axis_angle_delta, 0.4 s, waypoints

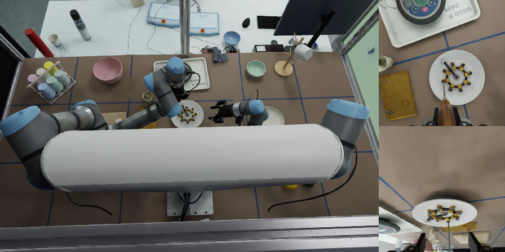R 436 -145 142, 21 73 -65, -96 27 0, 69. L 475 51 264, 0 0 -100, -28 -96 0, 25. Camera -165 23 1438, 37 -2 -93, -4 -100 1

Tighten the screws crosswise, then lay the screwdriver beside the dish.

right position: 0.0 0.0 0.0; rotation: -0.79 -0.06 0.61 0.1; gripper: 7.0
left position: 0.1 0.0 -0.2; rotation: 0.00 0.00 -1.00 51.8; gripper: 0.0
